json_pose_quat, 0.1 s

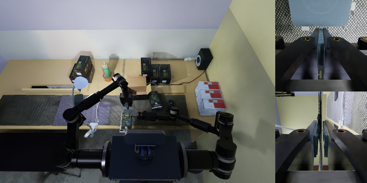R 383 93 136, 9 100 -1, 0 -1 -100, 6. L 454 126 139, 0 -1 -100, 6 100 -1, 0. Camera -106 18 1300, 53 2 -85, 1 -100 -2
{"right": {"position": [0.383, 0.093, 0.136], "rotation": [0.702, -0.711, 0.033, -0.031], "gripper": 0.006}, "left": {"position": [0.454, 0.126, 0.139], "rotation": [0.000, 0.030, 1.000, -0.003], "gripper": 0.000}}

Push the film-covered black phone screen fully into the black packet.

{"right": {"position": [0.384, 0.093, 0.136], "rotation": [0.702, -0.711, 0.033, -0.030], "gripper": 0.005}, "left": {"position": [0.449, 0.127, 0.139], "rotation": [-0.003, 0.026, 1.000, -0.002]}}
